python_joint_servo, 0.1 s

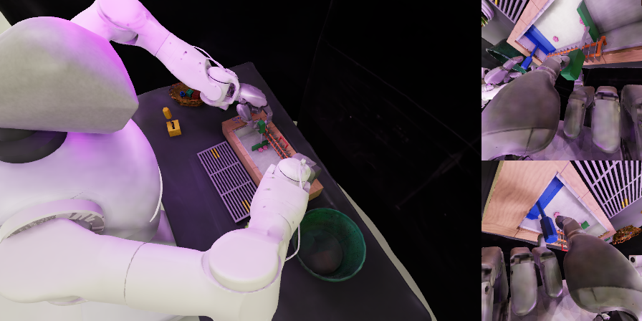R joints 102 -36 -36 82 -69 -1 -15, 545 -121 111, 1 18 -98, -100 -2 -1, 34, tips -50 -74 199, -46 -116 198, -26 -77 97, -6 -79 92, 12 -86 83. L joints 105 -33 -43 85 -53 -19 -15, 553 86 128, 6 -42 -91, 99 14 1, 17, tips -44 83 193, -43 113 194, -27 81 94, -5 83 90, 13 89 80. Camera 208 -429 891, 24 47 -85, 89 -46 0
right.servo_j([1.781, -0.621, -0.625, 1.433, -1.209, -0.016, -0.267])
right.gripper.move(0.034)
right.move_thumb(-0.050, -0.074, 0.199)
right.move_index(-0.046, -0.116, 0.198)
right.move_middle(-0.026, -0.077, 0.097)
right.move_ring(-0.006, -0.079, 0.092)
right.move_little(0.012, -0.086, 0.083)
left.servo_j([1.835, -0.570, -0.751, 1.477, -0.920, -0.325, -0.256])
left.gripper.move(0.017)
left.move_thumb(-0.044, 0.083, 0.193)
left.move_index(-0.043, 0.113, 0.194)
left.move_middle(-0.027, 0.081, 0.094)
left.move_ring(-0.005, 0.083, 0.090)
left.move_little(0.013, 0.089, 0.080)

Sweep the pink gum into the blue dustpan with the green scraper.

right.gripper.move(0.036)
right.move_index(-0.046, -0.115, 0.198)
left.servo_j([1.821, -0.515, -0.730, 1.464, -0.906, -0.335, -0.296])
left.gripper.move(0.000)
left.move_index(-0.043, 0.112, 0.194)
